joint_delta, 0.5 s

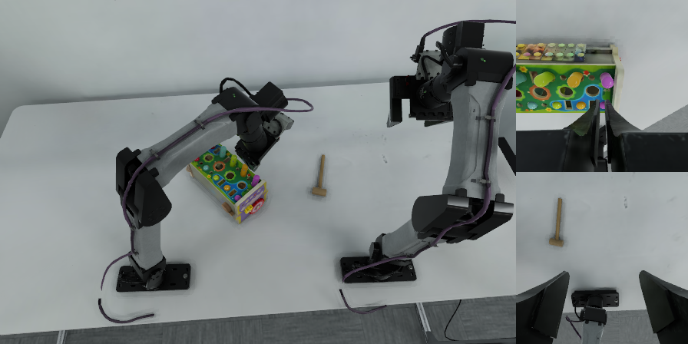R joints -12 86 111 -86 -6 -9, 282 -357 317, 47 1 -88, -2 -100 -2, 87. L joints -49 110 109 -75 0 -4, 248 21 194, 16 -19 -97, -72 -70 2, 6. Camera -182 12 898, 50 0 -86, -3 -100 -2

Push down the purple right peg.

L491522528479498502501
